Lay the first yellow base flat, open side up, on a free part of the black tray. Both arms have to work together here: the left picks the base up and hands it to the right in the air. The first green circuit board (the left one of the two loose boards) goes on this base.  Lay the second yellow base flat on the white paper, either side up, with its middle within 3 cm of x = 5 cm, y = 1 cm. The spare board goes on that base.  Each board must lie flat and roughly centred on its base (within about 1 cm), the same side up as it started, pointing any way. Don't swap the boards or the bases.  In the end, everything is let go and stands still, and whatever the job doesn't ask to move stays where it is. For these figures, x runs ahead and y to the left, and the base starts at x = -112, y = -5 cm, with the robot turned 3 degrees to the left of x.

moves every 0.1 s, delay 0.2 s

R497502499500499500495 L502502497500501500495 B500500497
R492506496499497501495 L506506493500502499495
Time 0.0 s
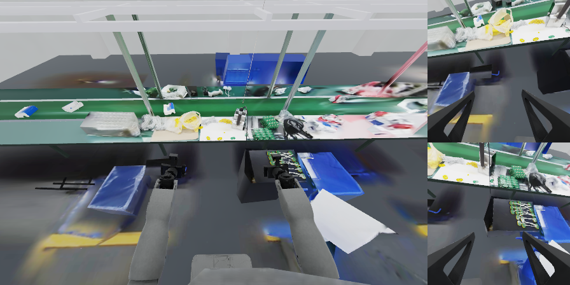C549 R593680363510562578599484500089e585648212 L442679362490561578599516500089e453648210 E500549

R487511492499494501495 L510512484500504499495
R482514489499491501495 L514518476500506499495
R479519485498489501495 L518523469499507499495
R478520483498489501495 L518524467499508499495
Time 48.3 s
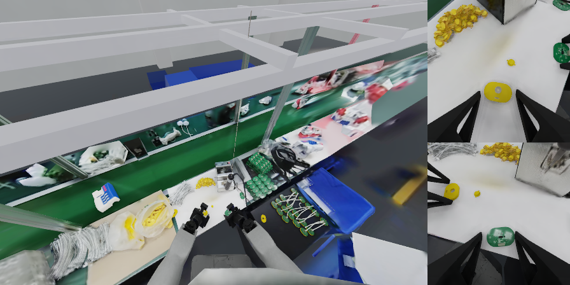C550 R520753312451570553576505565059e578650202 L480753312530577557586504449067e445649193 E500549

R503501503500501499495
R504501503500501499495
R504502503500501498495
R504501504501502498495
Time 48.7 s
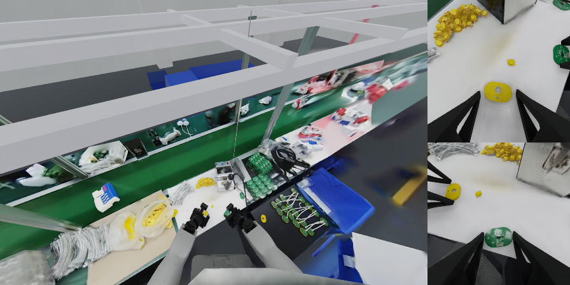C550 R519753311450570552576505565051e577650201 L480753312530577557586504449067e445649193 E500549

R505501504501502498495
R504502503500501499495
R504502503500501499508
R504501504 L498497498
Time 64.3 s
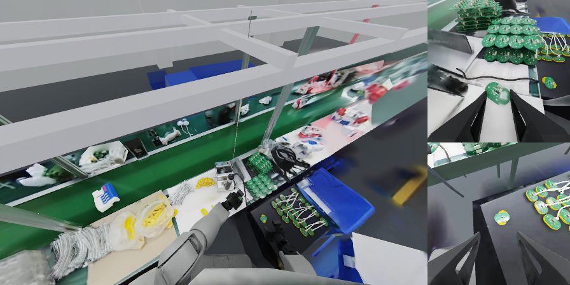C550 R590765294491570571600505508068e585645183 L546753339563556554562505422044e469645243 E500549

L482480489
L473479487
L467482486
L476489492
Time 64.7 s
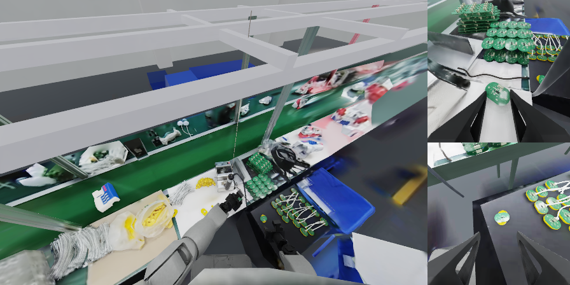C550 R590765294491570571600505508068e585645183 L542746334563557553562505421044e459648235 E500549

L475494491
L473493489
L470488490
L478495493
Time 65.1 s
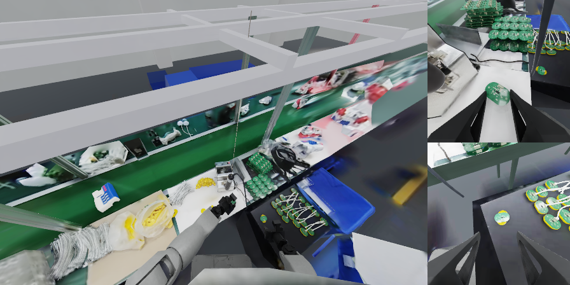C550 R590765294491570571600505508068e585645183 L531744329562557553562505422044e446649227 E500549

L474498492
L471494491
L470491488
L477495491
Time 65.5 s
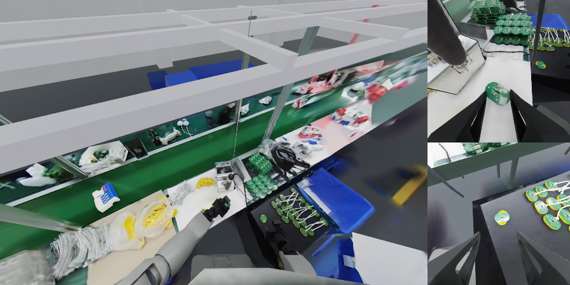C550 R590765294491570571600505508068e585645183 L520743324562557553562505422043e437648222 E500549

L474497491
L472493490500499499500
L470491488
L478494492
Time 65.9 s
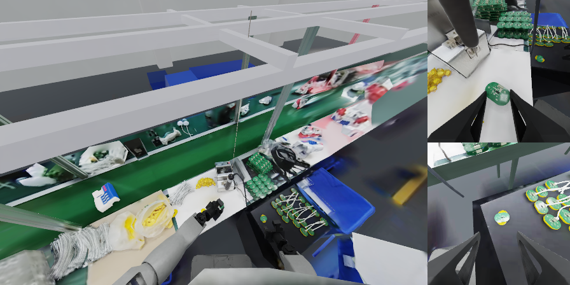C550 R590765294491570571600505508068e585645183 L509742320562558553563505422043e428646217 E500549

L475497491
L472493490
L469491488
L477495491
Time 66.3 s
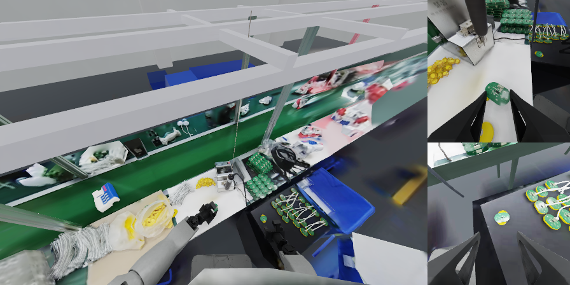C550 R590765294491570571600505508068e585645183 L498741315562558554563504423043e420644212 E500549

L474496491e486493487
L472493490e483492485
L472492487502500500500
L469496484
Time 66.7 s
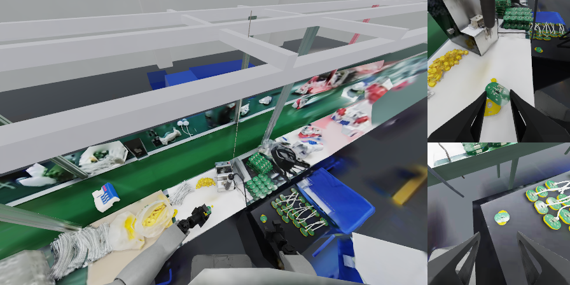C550 R590765294491570571600505508068e585645183 L487740312561557554564505423043e413640207 E500549

L471496487
L476494493
L484494496
L488495498
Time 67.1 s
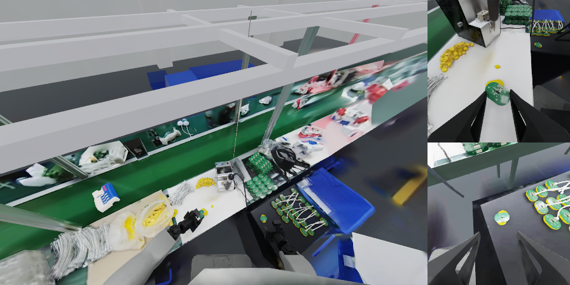C550 R590765294491570571600505508068e585645183 L474740304560559554563505423043e406637202 E500549

L492496498
L495496499
L500499501
L502501505
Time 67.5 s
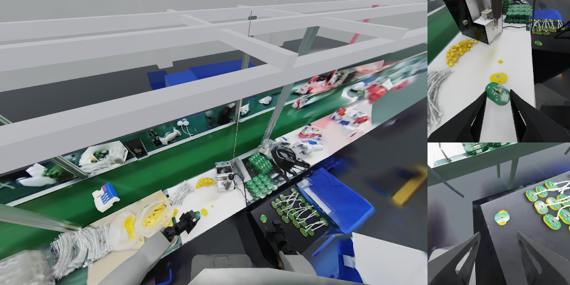C550 R590765294491570571600505508068e585645183 L471740303561559554563505423043e403635201 E500549

L503502507
L506502508
L509500509
L509498508
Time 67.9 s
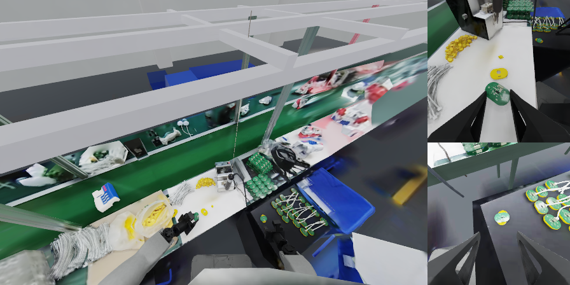C550 R590765294491570571600505508068e585645183 L469743303560559554564505423043e404635201 E500549

L508496506
L505495505
L504495504
L504495504
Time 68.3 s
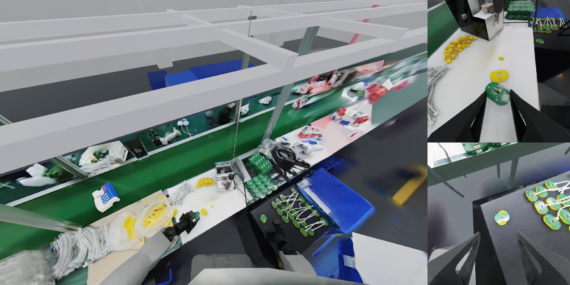C550 R590765294491570571600505508068e585645183 L470743304560559554564505423043e405636202 E500549

L504495504
L504495504
L503497503
L501498503
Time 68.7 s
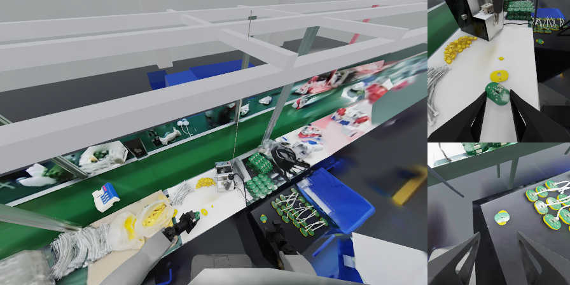C550 R590765294491570571600505508068e585645183 L470743304560558554564505423043e405636202 E500549

L501499502
hold
L502499500
L502499500
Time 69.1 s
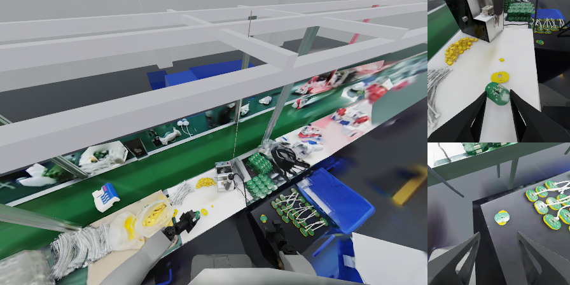C550 R590765294491570571600505508068e585645183 L470743305561558554564506423043e405636202 E500549

hold
hold
hold
hold
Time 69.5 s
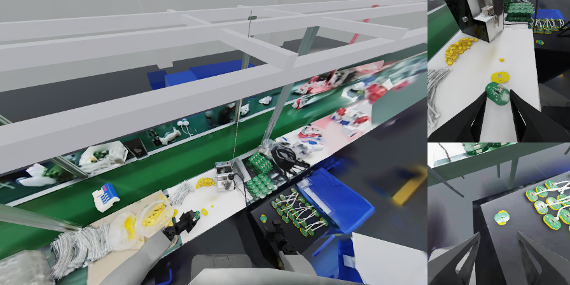C550 R590765294491570571600505508068e585645183 L471743305561558554564506423043e406636202 E500549

hold
hold
hold
hold
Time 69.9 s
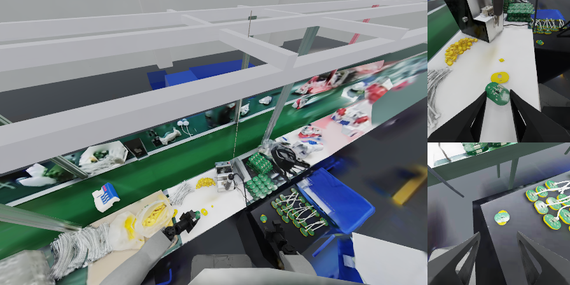C550 R590765294491570571600505508068e585645183 L471743305561558554564506423043e406636202 E500549

hold
hold
hold
hold
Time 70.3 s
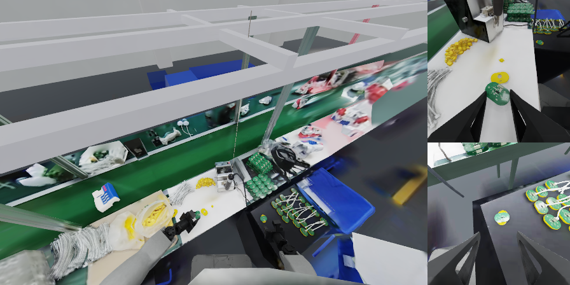C550 R590765294491570571600505508068e585645183 L471743305561558554564506423043e406636202 E500549

hold
hold
hold
hold
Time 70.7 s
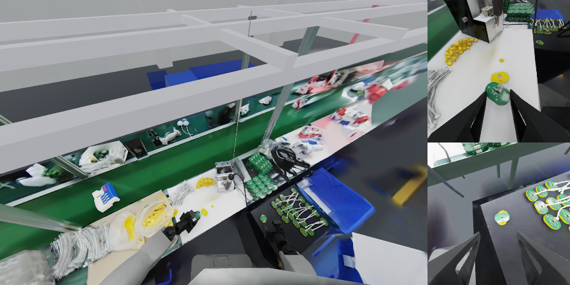C550 R590765294491570571600505508068e585645183 L471743305561558554564506423043e406636202 E500549

hold
hold
hold
hold
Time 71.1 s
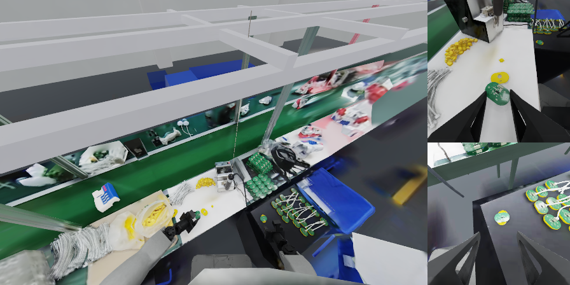C550 R590765294491570571600505508068e585645183 L471743305561558554564506423043e406636202 E500549

hold
hold
hold
hold
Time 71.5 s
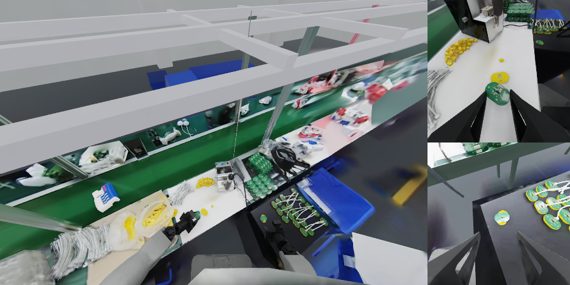C550 R590765294491570571600505508068e585645183 L471743305561558554564506423043e406636202 E500549

hold
hold
hold
hold
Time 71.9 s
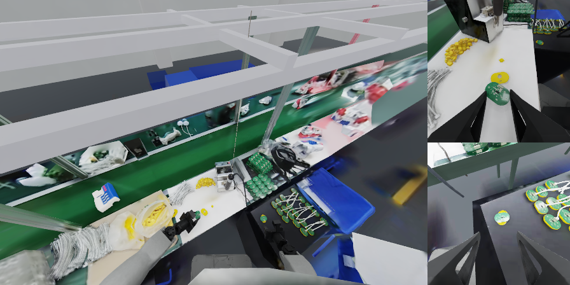C550 R590765294491570571600505508068e585645183 L471743305561558554564506423043e406637202 E500549

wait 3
L504501503
L507502505
L516504510
L521505515
L520506515
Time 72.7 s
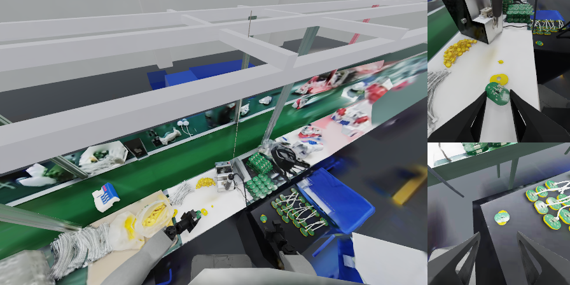C550 R590765294491570571600505508068e585645183 L474743306561557554563506423043e408638204 E500549

L517507513
L509509509499499500500
L504512505
L502511503
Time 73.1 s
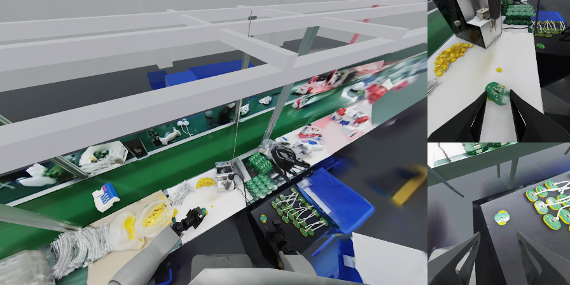C550 R590765294491570571600505508068e585645183 L481746311562557554563505423043e414641207 E500549

L501509502
L501505501
L501501502
L500500501500500500523
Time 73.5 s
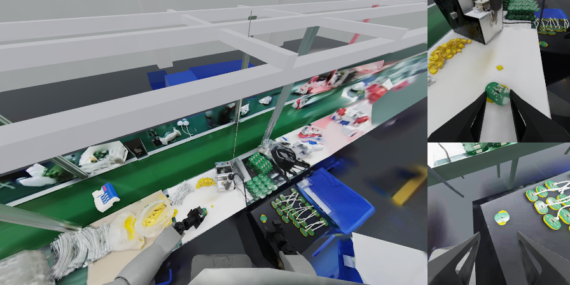C550 R590765294491570571600505508068e585645183 L481749311561558554564505423043e416642209 E500549

L499500501500500501523
L499501501500500501513
L498501500
hold
